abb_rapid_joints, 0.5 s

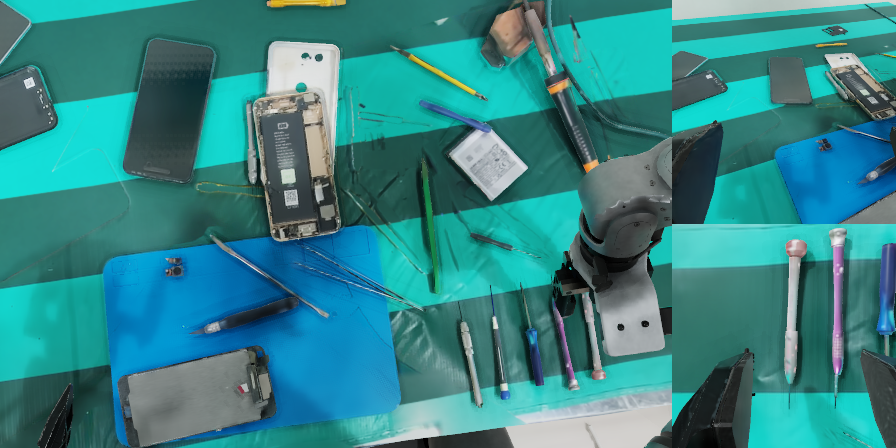R joints -69 -66 84 24 -10 -77 70, 168 -235 56, -42 -7 -90, -1 100 -7, 51. L joints 16 19 74 -40 -23 47 -80, 167 273 180, 88 -40 -24, -40 -92 7, 80. Camera 148 17 859, 16 -2 -99, -14 -99 0
T_ROB_R: MoveAbsJ [-69.5,-65.5,83.7,23.5,-10.3,-76.9,69.7], vmax, fine, tool0;
T_ROB_R: g_MoveTo 50.7;
T_ROB_L: MoveAbsJ [15.8,19.1,74.1,-39.8,-22.6,47.4,-80.4], vmax, fine, tool0;
T_ROB_L: g_MoveTo 79.8;

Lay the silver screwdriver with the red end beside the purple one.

T_ROB_R: MoveAbsJ [-82.9,-71.3,89.3,4.6,8.5,-64.1,79.2], vmax, fine, tool0;
T_ROB_R: g_MoveTo 79.8;
